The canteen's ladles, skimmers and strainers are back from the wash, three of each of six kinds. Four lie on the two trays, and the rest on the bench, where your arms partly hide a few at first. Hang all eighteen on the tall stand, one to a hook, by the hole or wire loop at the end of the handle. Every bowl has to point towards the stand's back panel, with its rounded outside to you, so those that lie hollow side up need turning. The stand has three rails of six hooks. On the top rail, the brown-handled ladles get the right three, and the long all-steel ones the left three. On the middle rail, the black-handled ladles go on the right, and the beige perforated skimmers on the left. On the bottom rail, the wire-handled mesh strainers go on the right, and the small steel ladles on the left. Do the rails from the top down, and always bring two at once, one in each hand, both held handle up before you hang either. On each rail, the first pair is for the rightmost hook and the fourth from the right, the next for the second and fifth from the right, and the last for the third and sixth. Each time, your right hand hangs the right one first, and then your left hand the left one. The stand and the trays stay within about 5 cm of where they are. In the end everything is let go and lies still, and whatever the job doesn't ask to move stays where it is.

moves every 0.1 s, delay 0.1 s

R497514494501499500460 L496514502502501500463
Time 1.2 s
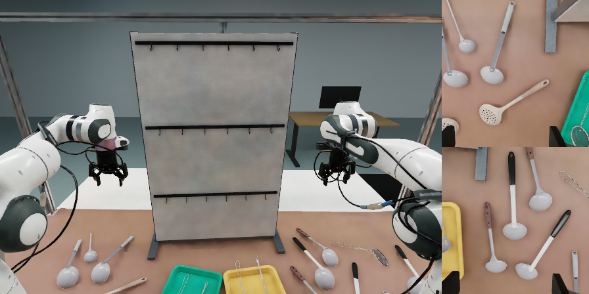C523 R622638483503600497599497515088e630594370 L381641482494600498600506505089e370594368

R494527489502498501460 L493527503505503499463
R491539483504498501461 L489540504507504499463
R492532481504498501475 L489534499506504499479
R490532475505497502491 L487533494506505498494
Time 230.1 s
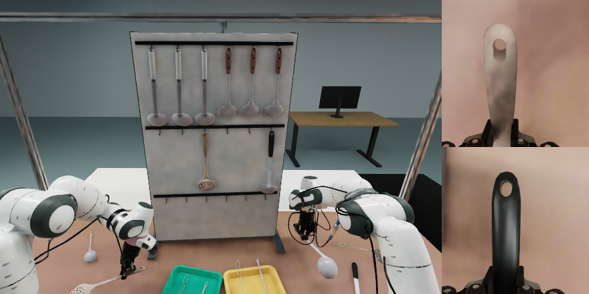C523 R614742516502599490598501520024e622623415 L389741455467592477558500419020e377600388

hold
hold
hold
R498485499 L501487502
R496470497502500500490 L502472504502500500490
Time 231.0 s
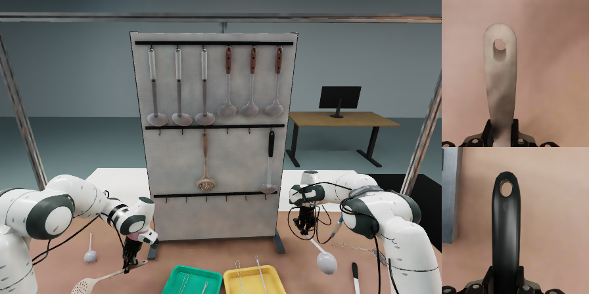C523 R610727514501600496598499520024e622614406 L393732462469594483560506420020e377598384

R463442459519501503490 L525435535522489505490
R463444456520501503490 L525437536523489505490
R463445456520501504490 L524437536524488505490
R463445457520501504490 L523437536524488504490
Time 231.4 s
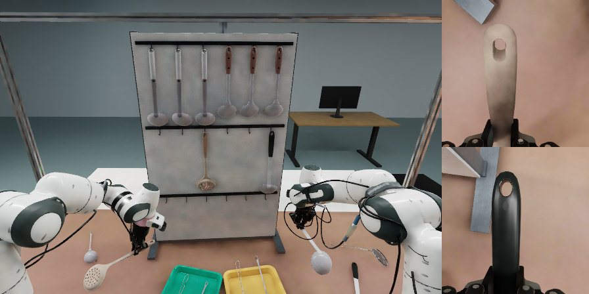C523 R598710504500599514598497518024e623601386 L403716472470595500569522431020e377596377

R463443461521501504490 L524435534525488502490
R462442465521501504490 L525433533525488501490
R461440469522501504490 L526431531525488499490
R460439472522501505490 L527429529526489498490
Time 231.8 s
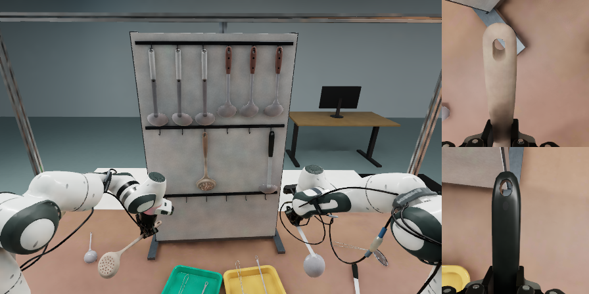C523 R587693493499594533599496516024e627594365 L412700482471594517577534445020e377595372

R459437477522501505490 L528428527526489497490
R458436480522501505490 L528427524525489496490
R457434486522501505490 L528426521525489494490
R456433490523501505490 L528425519525489493490
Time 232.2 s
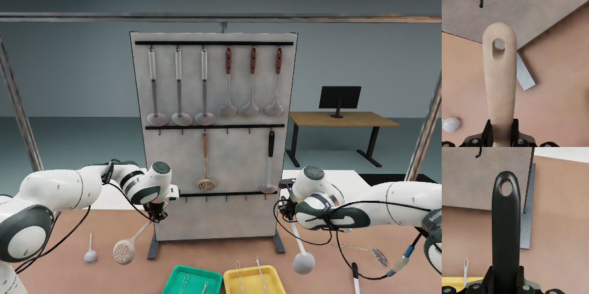C523 R575675485497585553599496513024e631592350 L423682489475590535584539462020e377594367

R456432496523501505490 L527424516524489492490
R457431501523501505490 L527423513524489491490
R457431508523501504490 L526422509523489490490
R456429513523501504490 L526421507523489489490
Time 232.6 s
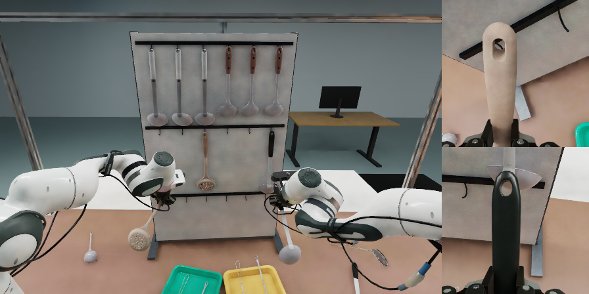C523 R562657482496571570599496510024e630593341 L433663493480584551591535478020e376593362

R454427519523501505490 L525421504523490488490
R451426523522500505490 L525420502523490487490
R451426527522500505490 L523420499522491486490
R449427530521500505490 L522420496521491486490
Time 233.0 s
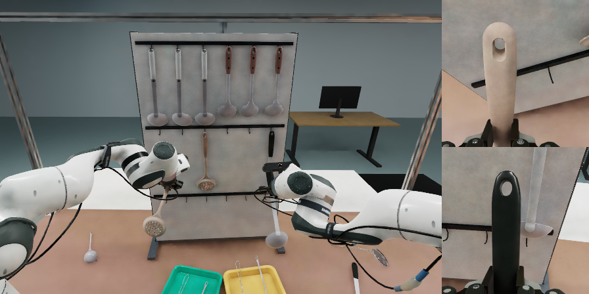C523 R551638485496553585600495507024e626594338 L442643493487575565597524492020e376593357

R460447527514499505490 L513440497516493490490
R459451533513499505490 L512439497516493490490
R458450540513499505490 L514437497517493488490
R457449550514500505490 L514434512517493487490
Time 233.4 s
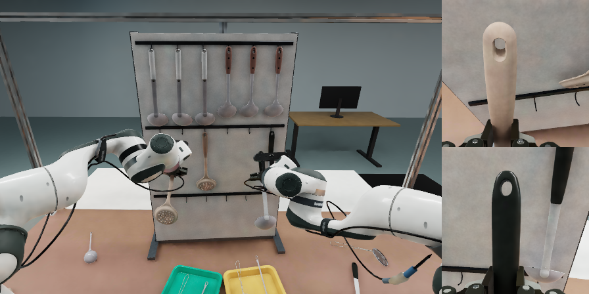C523 R542623489496536593600495506024e621594341 L448627492492568573599512500020e375593353

R456450557513500505490 L512434524517493487490
R464462556508499505490 L504450531513495491490
R472475551503498505490 L500467534509496494490
R481484544500498505490 L500482533505497497490
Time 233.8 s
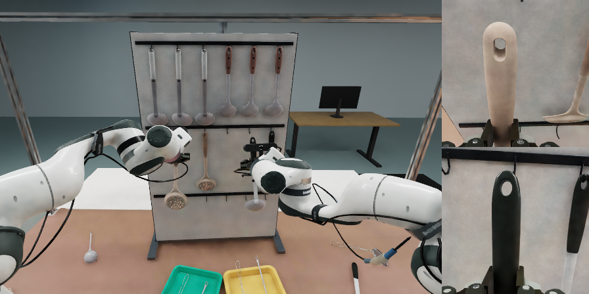C523 R534612500496525597600495505024e618593352 L451612496496559580600501504020e376593354

R486488536500499504490 L502488530504497498490
R488489529500499504490 L503489526504498499490
R488489524501499504490 L503487522504498499490
R489489522501499504490 L501486520504498499490
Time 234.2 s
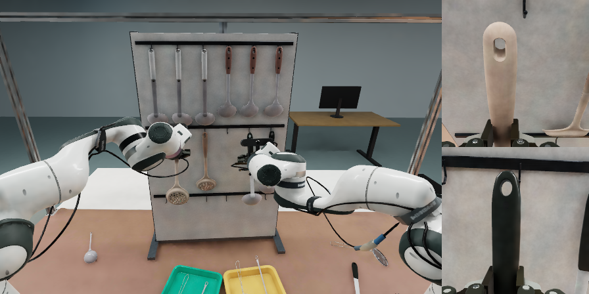C523 R532611506496524597600496505024e618594360 L451613501496560580600500505020e377593358

R490489522500499504490 L500485518505498499490
R491490523500500503490 L499485518505498499490
R491491521500499503490 L499486516505498500490
R491493519 L500487513504498500490
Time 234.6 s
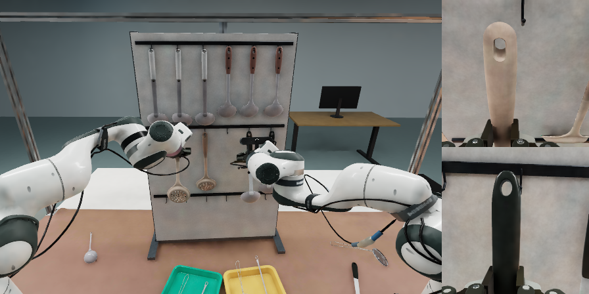C523 R532610509496523597600497505024e618594363 L451612504496559580600499505020e377593361

R492494516499499503490 L500487511504498500490
R492494514499499503490 L500487510504498500490
R492493513499499503490 L500487509504498500490
R493493513499499503490 L499488509504498500490
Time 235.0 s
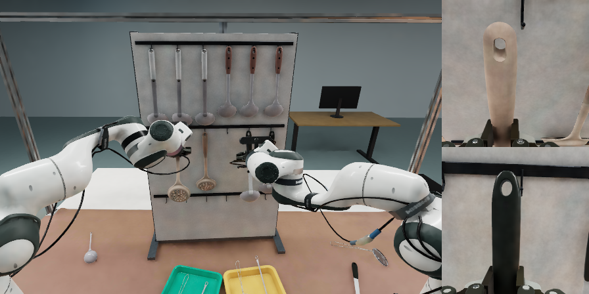C523 R531610510496523597600497505024e618594365 L451612505496559581600499505020e378593362

R494494513 L500490507503498499490
R496496511 L500494505
R498497507 L500498502
R499498503
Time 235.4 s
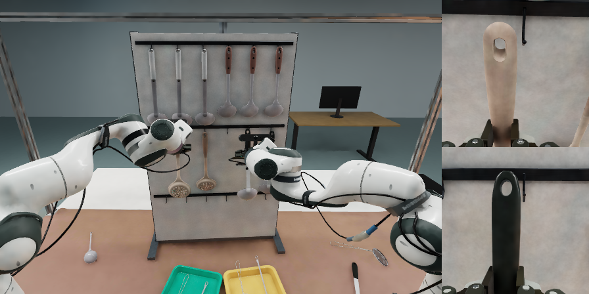C523 R530609513494524597600501506024e618595368 L451609507495556582600498507020e378593363

R499498499
R500498496 L500501498
R501499496 L500500498
R502500497 L500500498
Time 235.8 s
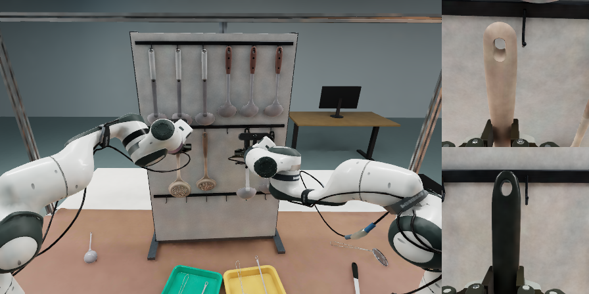C523 R529608514494524597600500506024e619595370 L451609507495556582600498507020e378594363

R503500497 L500500498
R503500497
R503500497
R503500497 L499500499
R503500497
R503500497
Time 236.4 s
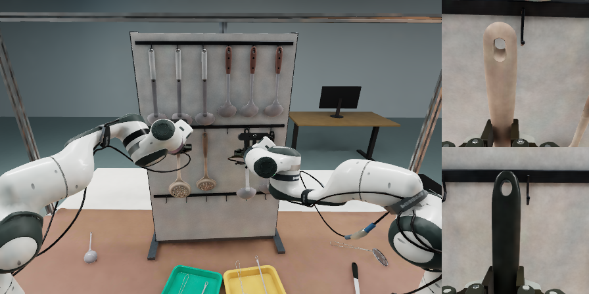C523 R529608514494524597600500506024e618595369 L452609507495557582600498507020e378594363

R503500497
R503501498
R503501498
R502501499
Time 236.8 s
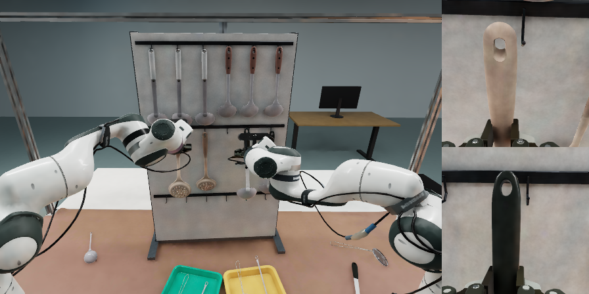C523 R529608513494524597600499506024e618595369 L452609507495557582600498507020e378594363

R502501500
hold
hold
hold
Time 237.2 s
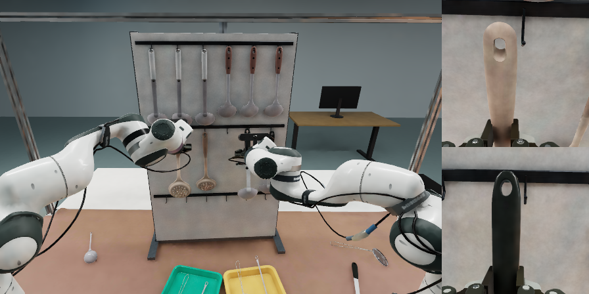C523 R530608513495524597600499506024e618595368 L452609507495557582600498507020e378594363

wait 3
R502501503
R506502505
R509503508
R509504508
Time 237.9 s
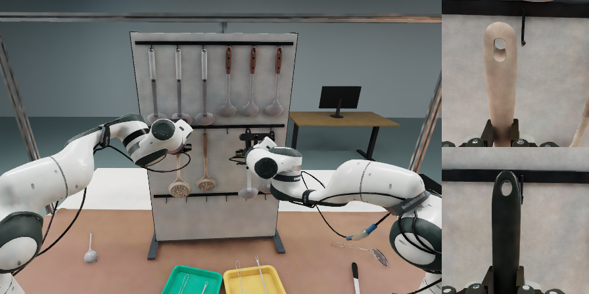C523 R531609514496524597600499505024e619595368 L452609507495557582600498507020e378594363

R507504507
R504504507
R502504507501499501490
R499504508
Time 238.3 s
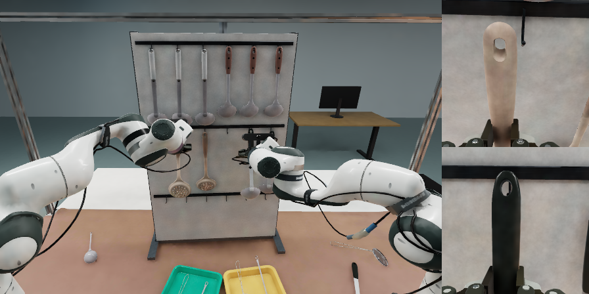C523 R534610516496524597600500504024e619595369 L452609507495557582600498507020e378594363

R497504509
R496504508
R495504507
R494503507
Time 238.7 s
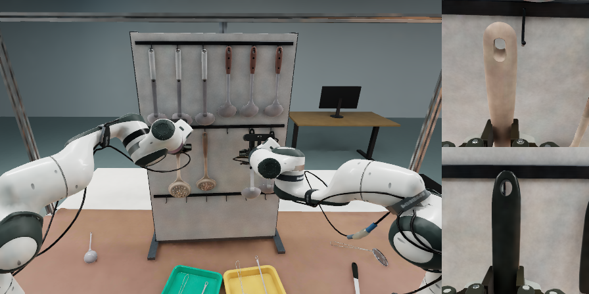C523 R535610516497523597600500503024e619595369 L452609507495557582600498507020e378594363

R494503507
R494503507
R494503507
R494503506
R494502506
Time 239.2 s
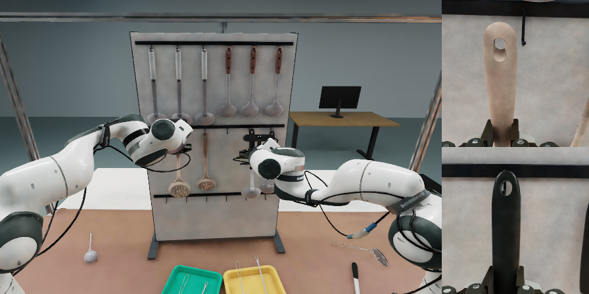C523 R535611517496523597600499504024e619595370 L452609507495557582600498507020e378594363

R495500504
R496497503
R497496502
R498497500
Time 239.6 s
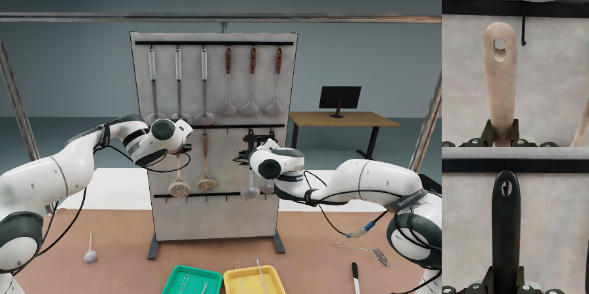C523 R534611518495523597600500505024e619595371 L452609507495557582600498507020e378594363

R498498499
R498500499
R499501499
hold
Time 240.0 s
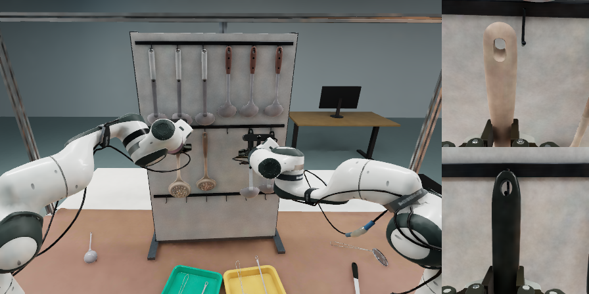C523 R534611518494523597600501506024e619595371 L452609507495557582600498507020e378594363

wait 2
R500502502 L501501500
R500502504499501499490 L503501501
R500503505 L504502502
R500503507 L506502503
R500504508 L507503504
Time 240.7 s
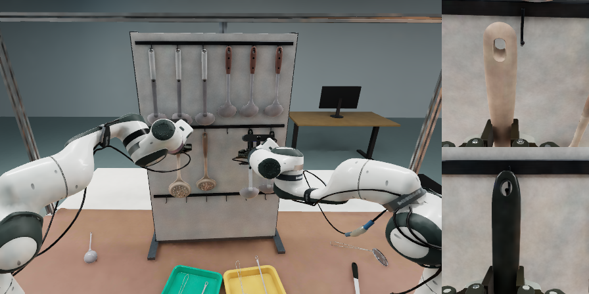C523 R533612519494524597600501506024e619596373 L452609507495556582600499507020e378594363

R500504508 L508504505
R500505509 L509504507
R500505509 L511505508499500500490
R500504509 L511506510
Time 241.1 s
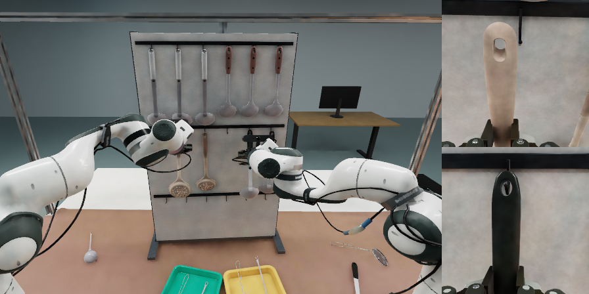C523 R533614522494524597600500506024e620596375 L452609507495556583600499507020e378594364

R500503509 L512505511
R500502508 L512505512
R500501506 L511505512
R500503504 L510505512
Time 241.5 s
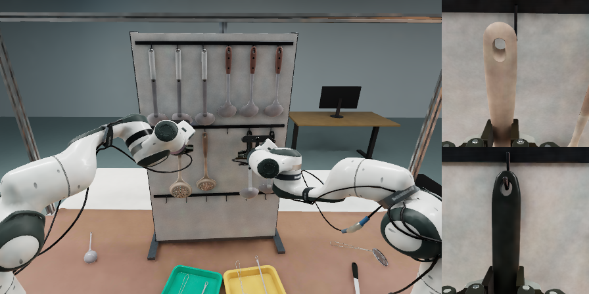C523 R533615524494524597600500507024e620597377 L453610508494556582600500507020e379594365

R501505502 L509504512
R501505501 L508503511
R502507500 L508503511
R502510500 L507503511
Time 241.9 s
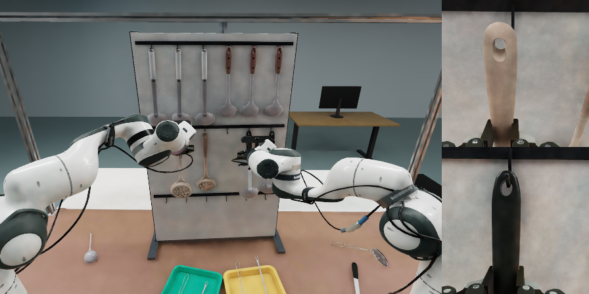C523 R533615524494524597600499507024e620597378 L454611509494556582600500507020e379594366

R502511500 L507503511
R503511500 L507503510
R503510500 L507503509
R504510499 L506502508
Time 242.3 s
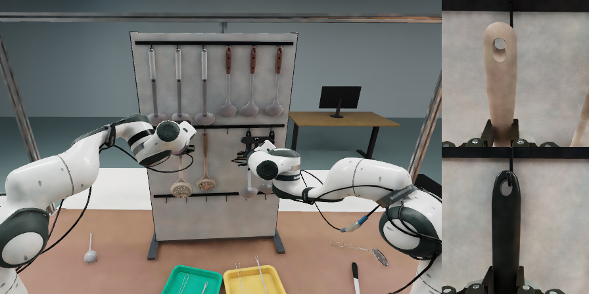C523 R533616525493523597600499507024e620597379 L454611510494557582600500507020e379594367

R504510499 L506502508
R504510499 L506502507
R503510499 L505501505
R503510499 L502501503
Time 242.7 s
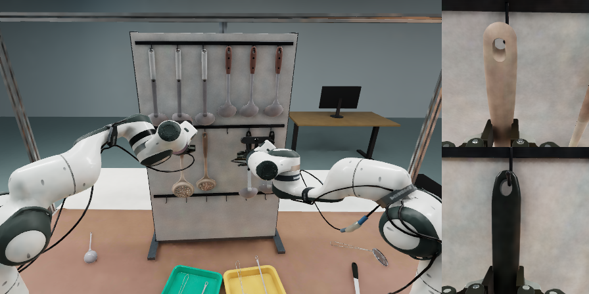C523 R533616524494523597600499506024e619597379 L456612511495557582600499507020e380594369

R503509500
R503509500 L498499500
R503509500 L497499499
R503510500 L498499498
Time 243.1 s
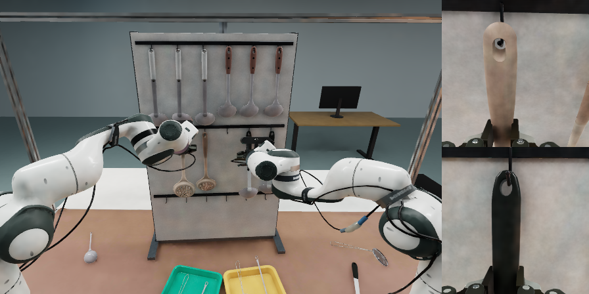C523 R533616524495523597600500506024e619597379 L456612512495557582600499507020e380595370

R503509500 L499500498
R503509500 L499500498
R503509500 L499500498
R503509500 L498500498
R503509500 L498500498
R503509500 L498500498
R503509500 L498500498
R503509500 L498500498
R503509500 L498500498
R503509500 L498500498
R503509500 L498500498
R503509500 L498500498
R503509500 L498500498
R503509500 L499500498
R503509499
R503509499
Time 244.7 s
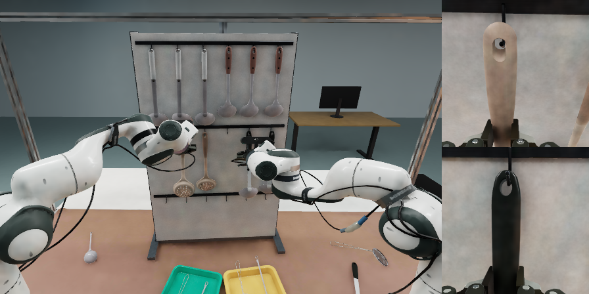C523 R533616525495523597600499506024e619597379 L456612512495557582600499507020e380595370

R503509499
R503509499
R503509499
R503509499498500500527 L500501503499500500490
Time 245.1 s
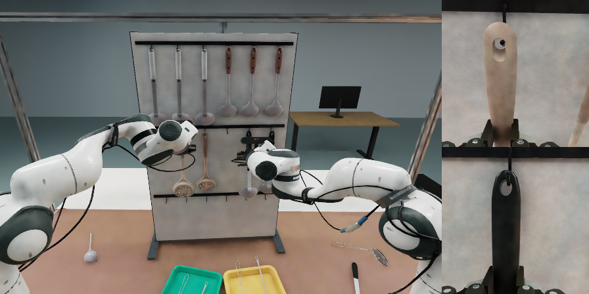C523 R533616525495523597600500506024e619597379 L456612512495557582600499507020e380595369

R503509499498500500527 L500502505498500500490
R503508496498500500527 L500504507
R502505492498500500520 L501504508497501500490
R500494488500500500508 L502505510
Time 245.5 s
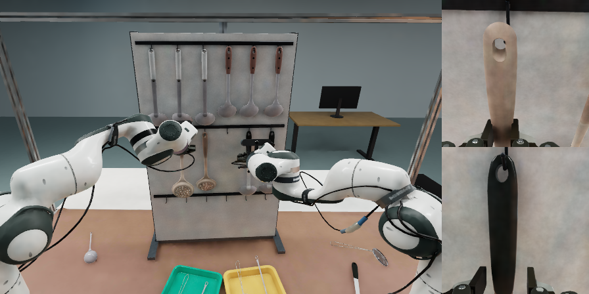C523 R534621525495525597600499505051e619598379 L454612512494557582600500508020e380595369

R500487485 L504507512
R501484482 L505508514498502499490
R503482479 L507510515498502499490
R504481477 L507510518498502499490
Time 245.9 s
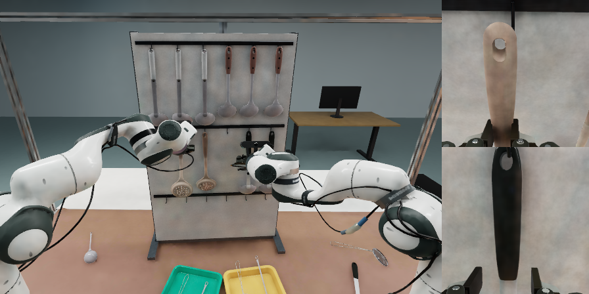C523 R533621523495525597600499505051e619597378 L453612512493557582600500508020e380595370

R505481476 L507511520498502499490
R505481476 L507512520498502499490
R505482476 L508511519498502498490
R505482477 L509513518499502498490
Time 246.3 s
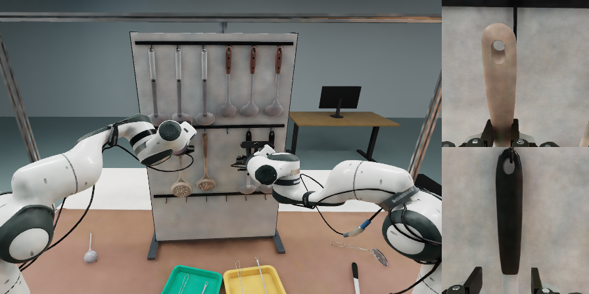C523 R533620519495525597600499505051e619596374 L453614513492558581600501509020e380595370

R505483477 L510514516499503498490
R505483477 L511516515499503498490
R505483477 L512516513500503498490
R505483477 L511512512500503498490
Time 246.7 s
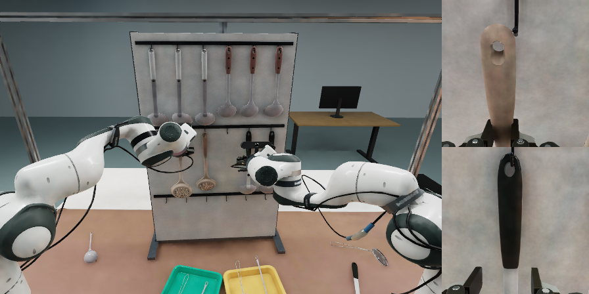C523 R533619516496525597600499504051e619595370 L453618515493559580600501509020e380595372

R505482476 L510507511501502498490
R505483477 L509503511
R505483478 L509502511501502498490
R504484480 L509502510501502498490
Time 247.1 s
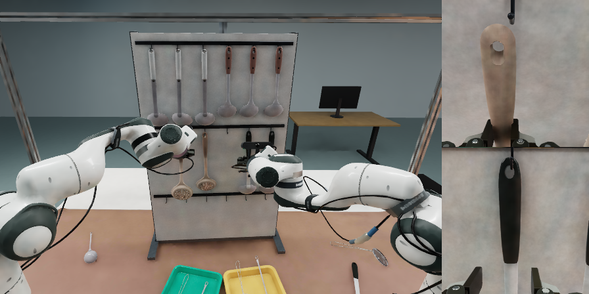C523 R533618512496525597600500504051e619594367 L453619515493560580600501508020e380595372

R504484481 L509502510501502498490
R503484481 L508502510
R503484482 L506501508
R502485484 L505499506
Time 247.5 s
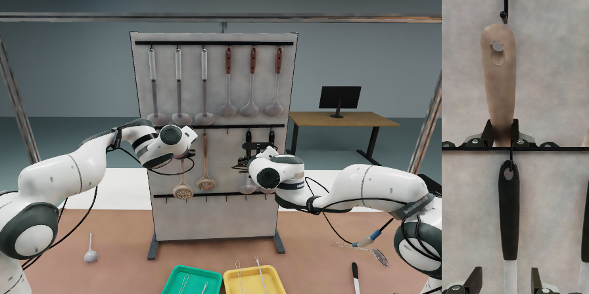C523 R534617510497525597600500504051e619594364 L454620517495559580600500507020e381595373

R502486486 L503497503
R502487488 L502496501
R502487489 L501497499
R502487490 L501498498
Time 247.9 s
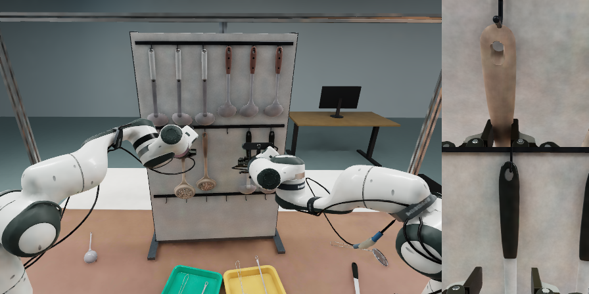C523 R534617509497525597600500503051e619594362 L455620518495559581600499506020e381596374

R501486490 L501498498
R502487490 L501498498
R502491492 L501498498
R502496496 L500498498
